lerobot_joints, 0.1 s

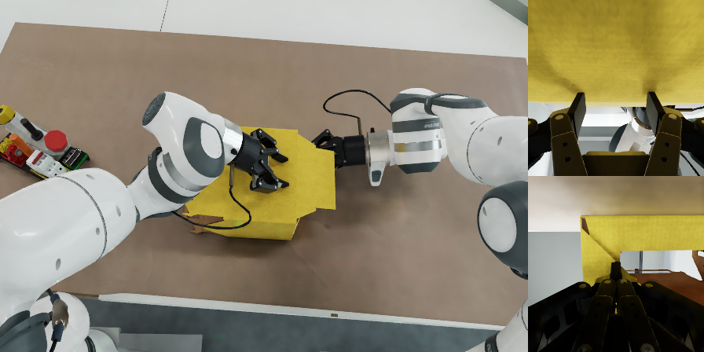R joints 1 25 9 -123 88 107 33, 503 -68 59, -5 97 -23, -100 -5 1, 0. L joints 38 -11 -79 -133 -77 138 -76, 415 -28 136, 5 -69 -72, 100 7 0, 61. Camera 8 1 965, 43 2 -90, 7 -100 2
{"right_j1.pos": 1.4, "right_j2.pos": 25.1, "right_j3.pos": 9.5, "right_j4.pos": -123.3, "right_j5.pos": 87.6, "right_j6.pos": 107.4, "right_j7.pos": 32.7, "right_grip.pos": 0, "left_j1.pos": 37.8, "left_j2.pos": -10.6, "left_j3.pos": -78.8, "left_j4.pos": -132.8, "left_j5.pos": -76.8, "left_j6.pos": 138.4, "left_j7.pos": -75.6, "left_grip.pos": 70}

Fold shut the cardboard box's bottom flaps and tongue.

{"right_j1.pos": 0.3, "right_j2.pos": 21.4, "right_j3.pos": 8.5, "right_j4.pos": -128.0, "right_j5.pos": 88.0, "right_j6.pos": 107.5, "right_j7.pos": 31.8, "right_grip.pos": 0, "left_j1.pos": 37.3, "left_j2.pos": -12.3, "left_j3.pos": -79.0, "left_j4.pos": -135.4, "left_j5.pos": -76.0, "left_j6.pos": 138.7, "left_j7.pos": -75.9, "left_grip.pos": 69}
